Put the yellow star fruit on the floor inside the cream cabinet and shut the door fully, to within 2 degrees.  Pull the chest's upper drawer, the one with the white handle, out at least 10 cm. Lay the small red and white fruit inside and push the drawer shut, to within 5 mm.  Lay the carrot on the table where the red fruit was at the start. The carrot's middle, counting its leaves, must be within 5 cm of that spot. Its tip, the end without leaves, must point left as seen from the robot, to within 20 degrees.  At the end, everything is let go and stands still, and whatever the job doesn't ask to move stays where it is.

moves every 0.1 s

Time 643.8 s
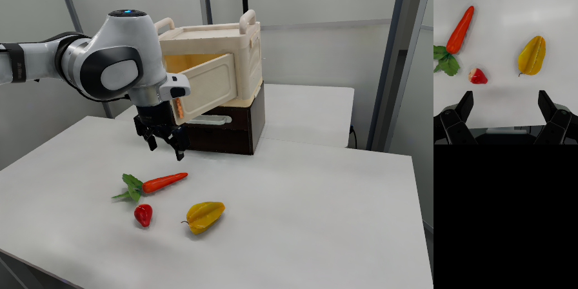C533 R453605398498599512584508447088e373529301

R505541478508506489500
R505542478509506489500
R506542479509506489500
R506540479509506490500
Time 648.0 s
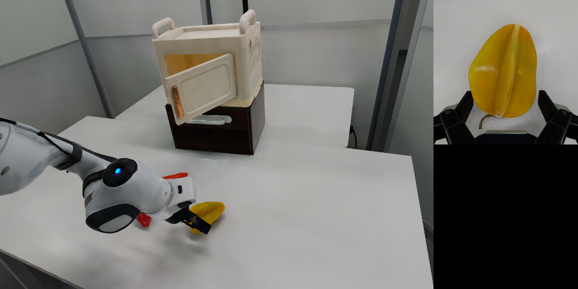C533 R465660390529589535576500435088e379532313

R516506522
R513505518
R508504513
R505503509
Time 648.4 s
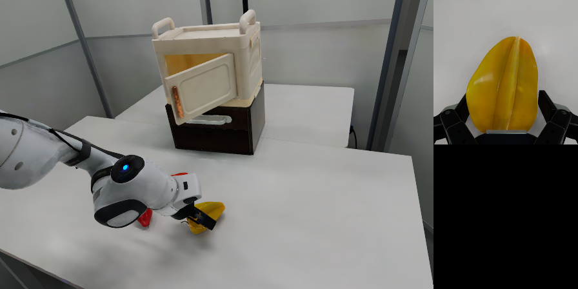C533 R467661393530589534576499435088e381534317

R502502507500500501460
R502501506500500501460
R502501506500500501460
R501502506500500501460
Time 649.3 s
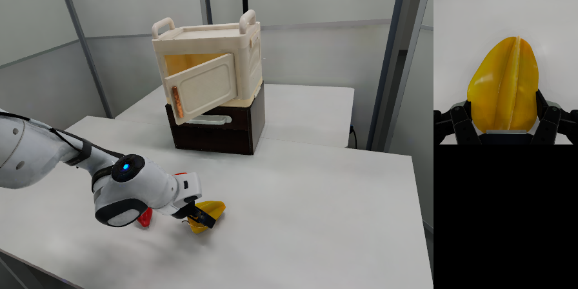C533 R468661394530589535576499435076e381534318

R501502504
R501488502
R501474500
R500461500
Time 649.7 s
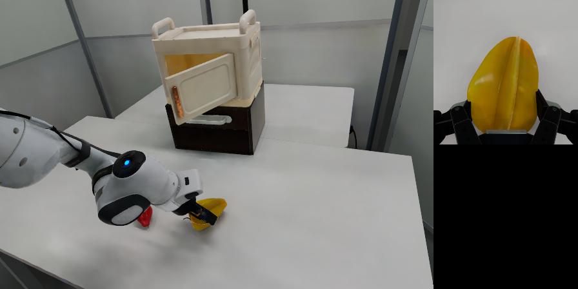C533 R469659396531589534576498436076e381534317

R496451498
R493446496501501503490
R491445495501501503490
R491460494500501503490
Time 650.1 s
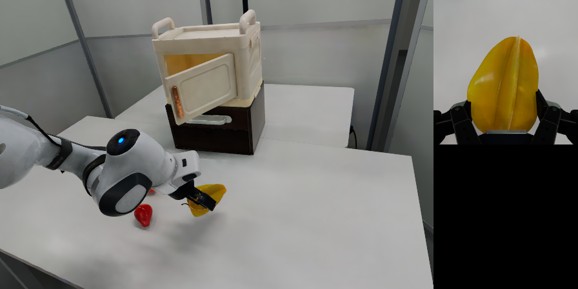C533 R470647397531588535576498435076e378531308

R492475493
R494489492
R496497491
R497499491
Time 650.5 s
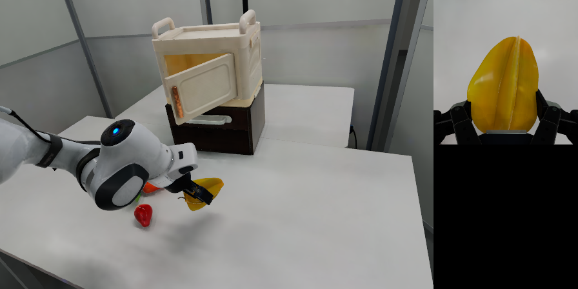C533 R469641397531588536576500435076e377530303

R497499491
R497499492
R497499492
R497499492
R497499492
R497499492
R498498493
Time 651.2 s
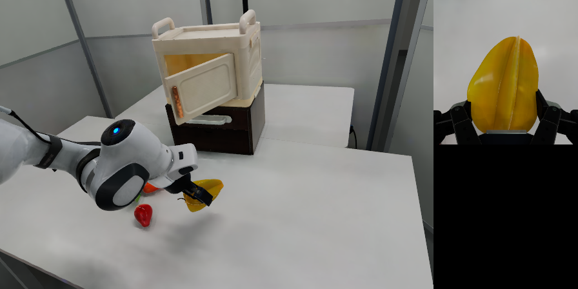C533 R468641396530589534576499435076e377530303

R498497494
R498497496
R498498497
R497499498
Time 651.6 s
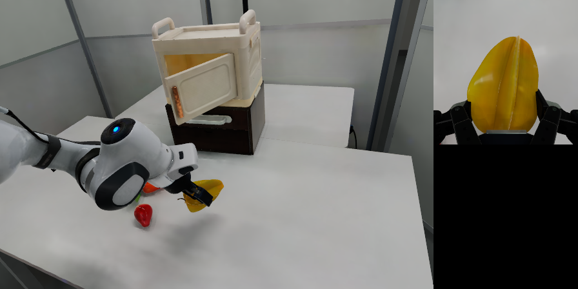C533 R469641395530589534576499435076e376530302

R497499498
R497499498
R497499498
R498499498
R498499498
R498500498
R498500499
R498500499
R498500499
R497501500e500500499
R496503503e501500501
R494507508501500502490e502501506
R492511515e504502513
R490515523501501503490e505504521
R490520530501502503490e506506530
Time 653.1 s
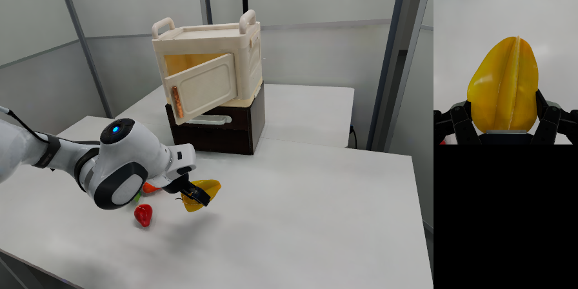C533 R466642397528590534576501435076e377530304

R490521537501503502490e505508538
R492520544501504500490e501510546
R494517549501504498490e495512552
R496511553501504495490e487513556
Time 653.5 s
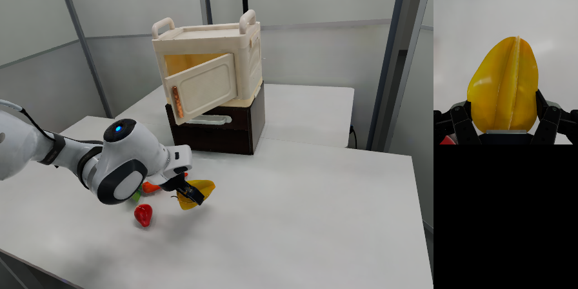C533 R461647404525591533574503433076e377531310

R496502559502504491490e476515559
R496490564503504487490e466516559
R496478566505503485490e457516555
R494464568507502483490e449517548
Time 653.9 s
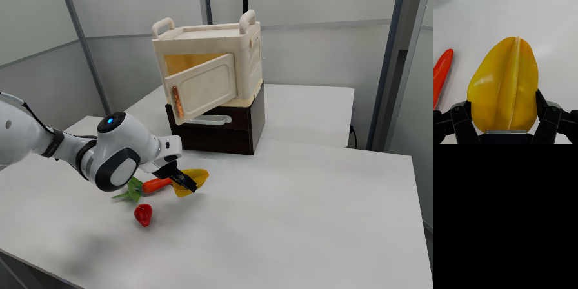C533 R455647421531589534573501431076e370534323

R489450571509501481490e442517541
R482436573512500480490e436517532
R474423573514499479490e433517524
R466413571516498479490e431517515
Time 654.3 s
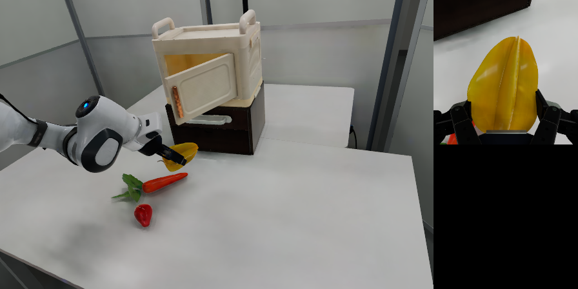C533 R447632440542580542573497432076e356537329

R458405567518497480490e432516507
R452402561519497482490e435516500
R449402554519496483490e440515495
R449406545518496485490e447514492
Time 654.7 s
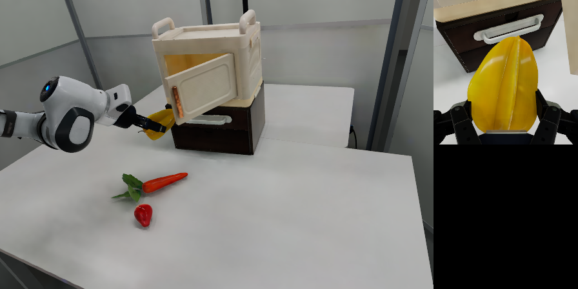C533 R435611454549569554575498434076e342539329

R452415536517496487490e454513490
R459428528515497489490e463511491
R470445520512497492490e473509494
R481461514509498494490e482507497
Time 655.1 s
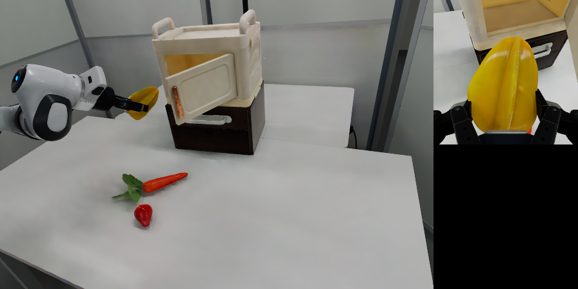C533 R423594462552558562577500436076e332541326

R489471510507498495490
R492476509506498495490
R492478510505498495490
R491479510505498496490
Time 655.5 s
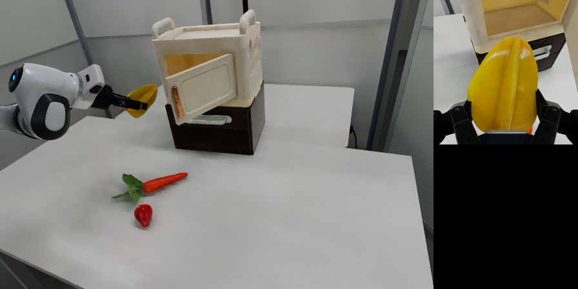C533 R423592462553557563576500435076e331542325

R490479510505498496490
R490479510505498496490
R490480510505498496490
R490480510505497496490
R490480510505497496490
R490480510505497496490
R490480510505497496490
R490480510505497496490
R491483509504498496490
R493488506502498497490
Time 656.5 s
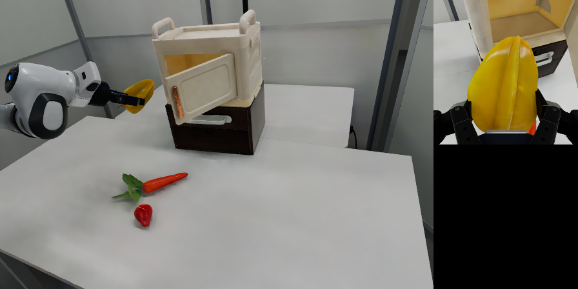C533 R421588464554553566577501437076e330542325

R497493503
R499496501
R500497501
R500497501
R500497501
R500497501
R500497501
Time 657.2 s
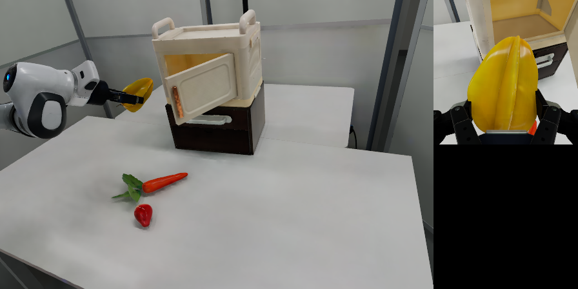C533 R421587464554552566578500437076e329542325

R500498501
hold
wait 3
R513500506501500500490
R527500511502500499490
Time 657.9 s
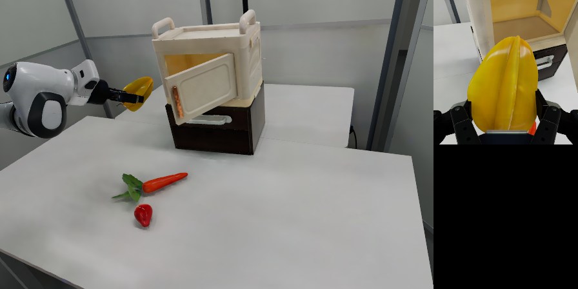C533 R422586464554551566578499437076e330543326

R538501516
R545501520502500499490
R546500522
R542498523503498500490
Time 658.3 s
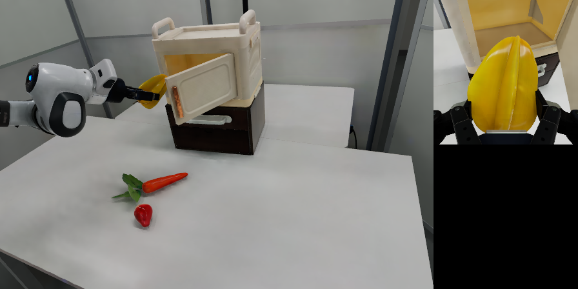C533 R435587468557549566576498435076e337544334

R540497526503497500490
R538497528503497500490
R534497527502497500490
R532497530501497500490
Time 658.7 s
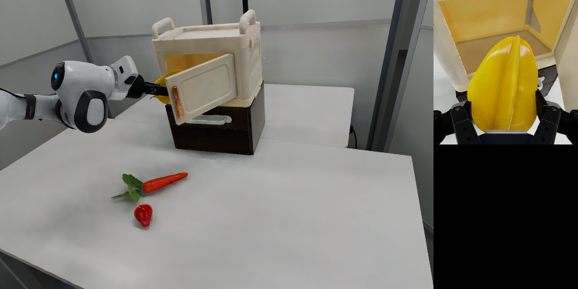C533 R447587475558546567576499435076e348545341

R530499534501497500490
R526501533
R527504536500499499490
R528508539
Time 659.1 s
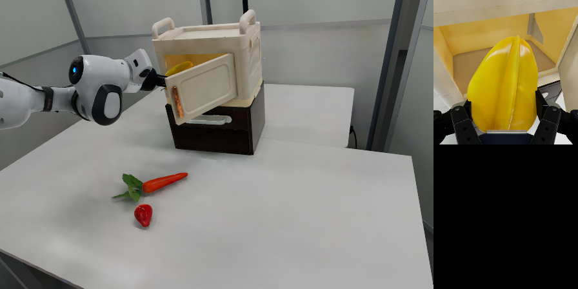C533 R455584483556543570578501437076e357548347

R525513538498500499490
R528517542498500499490
R530518544
R529519541499501500490
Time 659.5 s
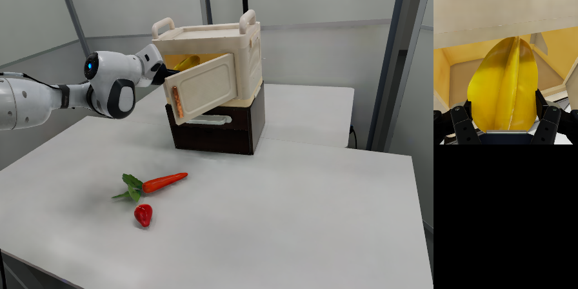C533 R462583493557541571578500438076e364556354

R531519542
R531520545500501501490
R528521542
R528526540
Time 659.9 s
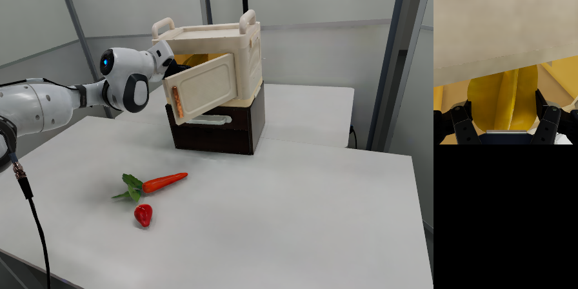C533 R469583503558539572578498438075e372566362

R527531538
R521530529
R518534525
R516536521499501503490
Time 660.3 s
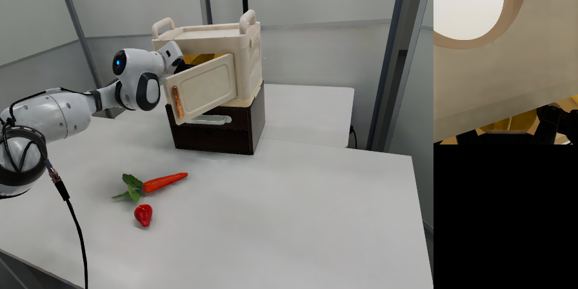C533 R474586510558539572578498438075e380578366

R512534516499501503490
R511535512499501503490
R509535508499501504490
R508535506499502504490
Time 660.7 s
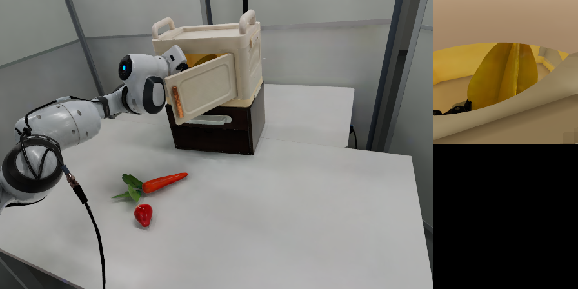C533 R476590513558538572579498438075e384585368

R507531503498502505490
R507530502498502504490
R507529500498502504490
R508530499498502504490
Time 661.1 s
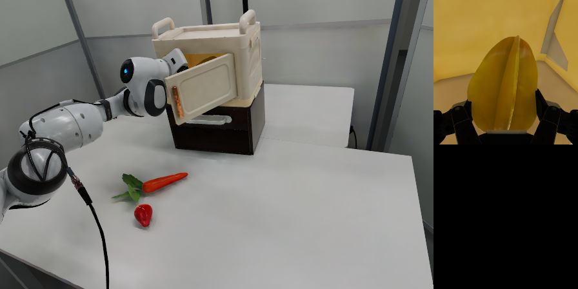C533 R475593514558538572579498438075e385587368

R508532499498502504490
R508531499499502504490
R508528498499502504490
R508525498499502504490
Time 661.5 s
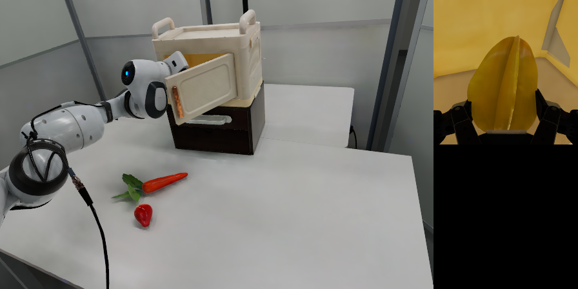C533 R476595515558539572579498438075e385588369

R507522498499502504490
R507521498499502503490
R507521498499502503490
R507521498499502503490
R507521498499502503490
R507521498499502503490
R507520498499502503490
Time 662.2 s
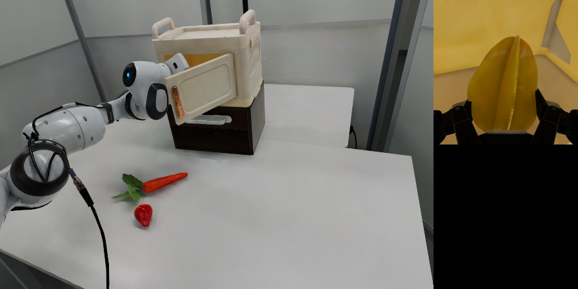C533 R476598514558540571578499438075e385589369

R505515499
R503507500
hold
hold
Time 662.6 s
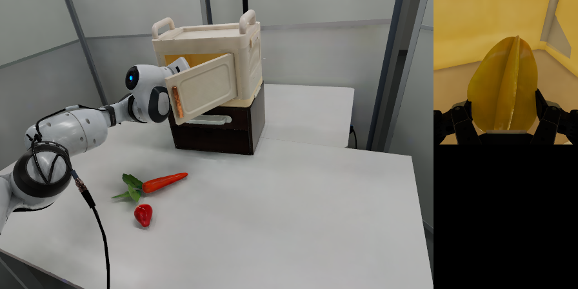C533 R477601514558540571578500437075e386590369

hold
hold
hold
hold
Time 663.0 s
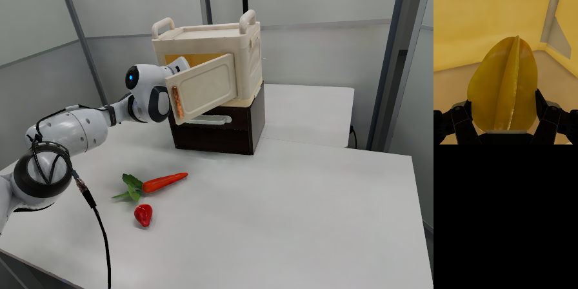C533 R477600514558540571578500437075e386590369

hold
hold
hold
hold
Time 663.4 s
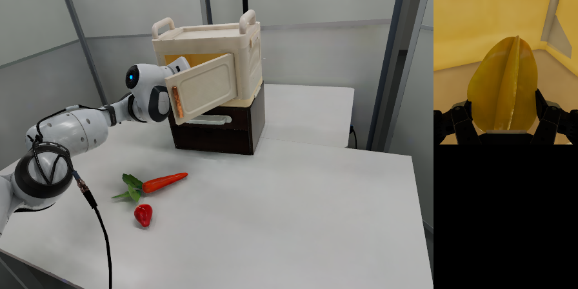C533 R477601514558541571578500437075e386590369

R500500499500500500514
R500500499500500500513
R500500499500500500513
R500499499500500500511
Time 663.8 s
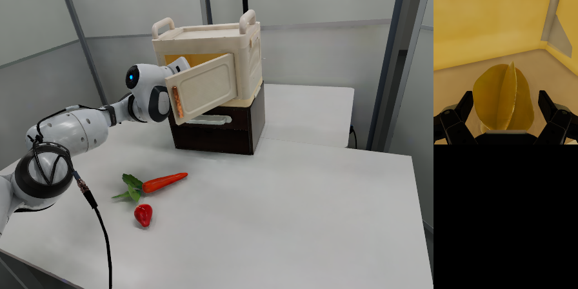C533 R477601514558541571578500437088e386590369

hold
hold
hold
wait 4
R497488495
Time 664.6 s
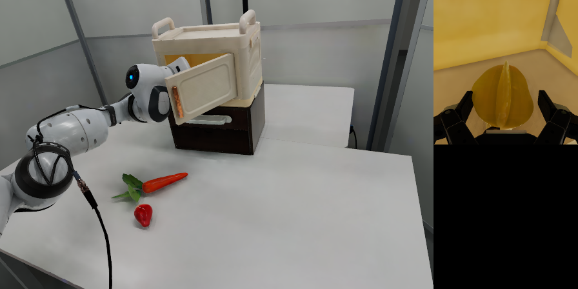C533 R477601514558541571578500437088e386590369

R493477490
R488468484
R483465479
R476474470
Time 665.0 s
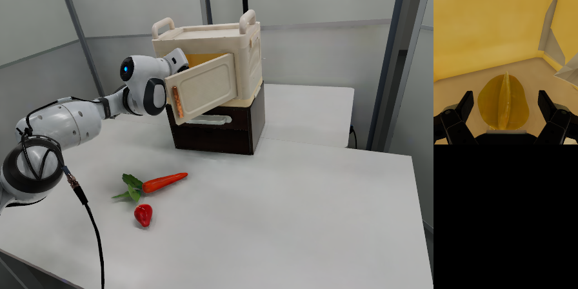C533 R475591512557539572578501437088e383583367

R471484461497500501500
R470495455496501502500
R469502449495501502500
R469504444495501503500
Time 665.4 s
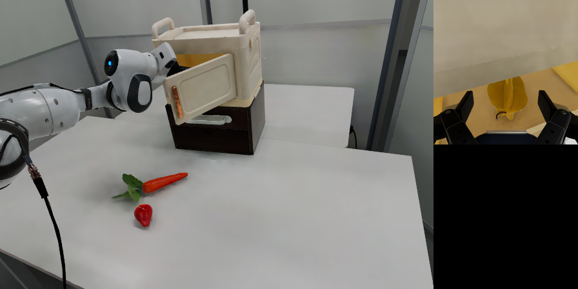C533 R468586505557541571578500437088e372569363

R468505441496501503500
R473505450496500502500
R475496446494500504491
R478487442492500505491
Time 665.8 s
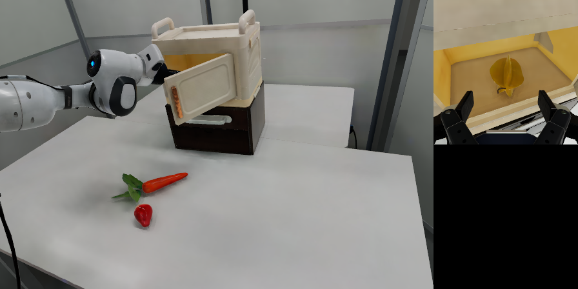C533 R460584495557544570578499437084e363557355

R490466441488500509468
R499453444485499514476
R507440448483499517460
R513432452483498517469
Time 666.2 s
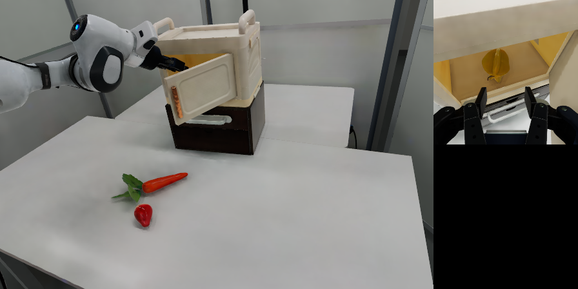C533 R459571481551560562577499437050e362547345

R517436456484494512461
R522445459485491508473
R527466463488487502476
R528483466491483499491
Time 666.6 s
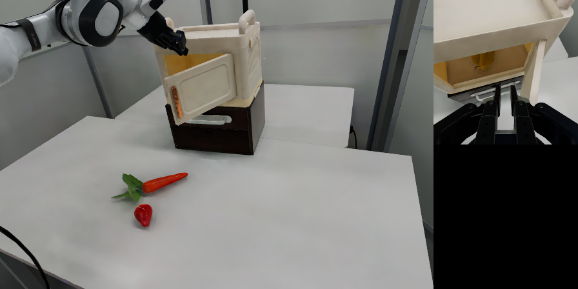C533 R466556468542572555581497442017e369543340

R523495474495483498493
R521500474496481498493
R520500472496480498494
R518500473497481499494
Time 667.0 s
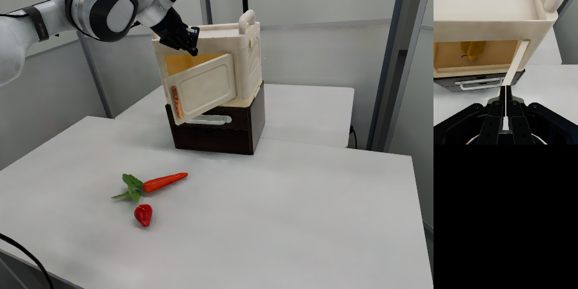C533 R476555458536575555590488457004e375542336

R517507473497478498495
R515514474497475497500
R507529484497475497500
R500540493497475497500
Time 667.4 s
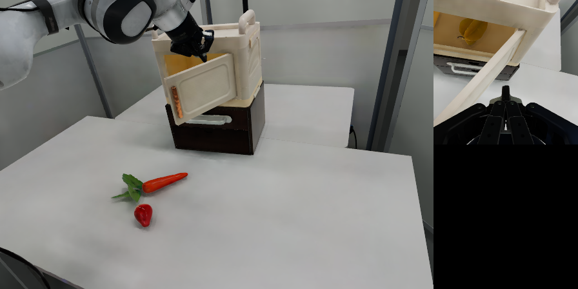C533 R483559450528577557596482479000e380541334

R493541500499479498500
R485540509500480496500
R480537515501481493500
R473525524504484489500
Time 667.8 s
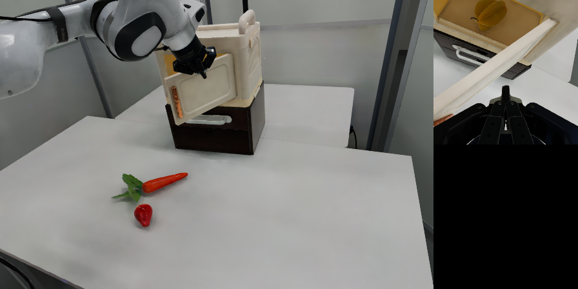C533 R479571453521579558597475499000e379541334

R468514529506487487500
R467506527507491488500
R466503527506492487500
R469503526505493485500
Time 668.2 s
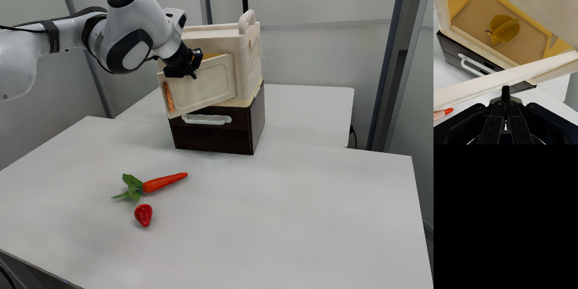C533 R470573464525573564592462508000e375540334

R474502523504494486500
R477502527503494485500
R480502530503495484500
R486502529502496484500
